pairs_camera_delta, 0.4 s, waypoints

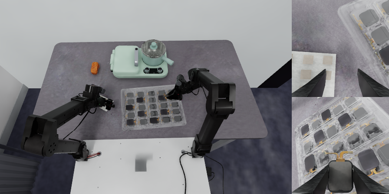R 136 -6 939, -79 39 47, 22 -54 81, 34. L -221 32 955, 35 2 94, 90 27 -34, 44. Camera 916, 2 -48 -88

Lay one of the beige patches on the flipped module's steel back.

R: position x=+38 y=+12 z=+13 rotation rx=+10.4 ry=+3.3 rz=-14.8 grip=-6 | L: position x=-21 y=+7 z=+14 rotation rx=+2.5 ry=-8.0 rz=+7.8 grip=+1
